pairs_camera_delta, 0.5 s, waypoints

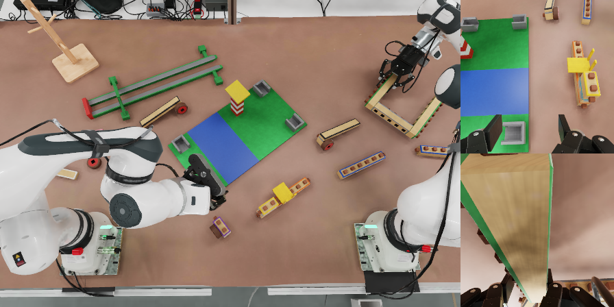R 643 -279 1153, -47 74 48, 73 63 -26, 44. L -37 91 835, 47 -3 88, 59 76 -29, 70. Camera 1036, -1 -35 -94

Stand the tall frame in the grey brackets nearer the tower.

R: position x=-4 y=-2 z=-16 rotation rx=+0.1 ry=+0.3 rz=-0.1 grip=-40 | L: rotation rx=+0.1 ry=+0.0 rz=+0.1 grip=+1
